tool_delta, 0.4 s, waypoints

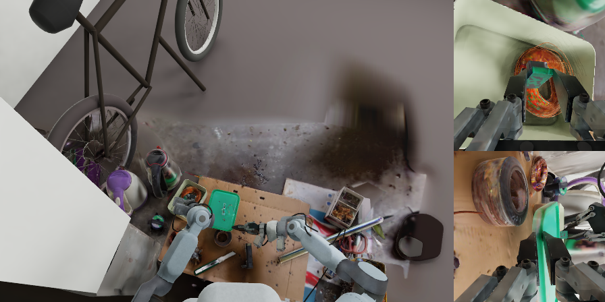R 19 1366 339, -94 31 13, -30 -95 9, 8. L -215 1356 480, -32 78 55, 29 -47 84, 26. Camera 1439, -1 88 48, 100 1 0

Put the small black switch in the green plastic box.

R500500500500500500492 L507469498492500461474
